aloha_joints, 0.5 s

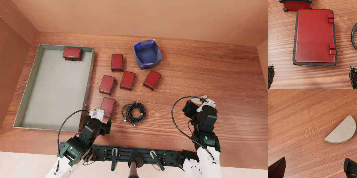R joints -6 49 24 -16 2 21, 275 -291 126, 74 -13 -66, -38 -89 -24, 72. L joints -30 24 15 -41 -13 -14, 180 191 83, 66 -11 -74, -18 -98 -1, 91. Camera 74 20 893, 33 1 -94, 7 -100 1
[-0.523, 0.421, 0.267, -0.712, -0.232, -0.249, 1.00, -0.109, 0.858, 0.426, -0.282, 0.031, 0.364, 0.78]

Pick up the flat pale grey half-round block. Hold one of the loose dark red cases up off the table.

[-0.550, 0.500, 0.291, -0.708, -0.232, -0.307, 1.00, -0.235, 1.247, 0.782, -0.545, -0.019, 0.542, 0.78]
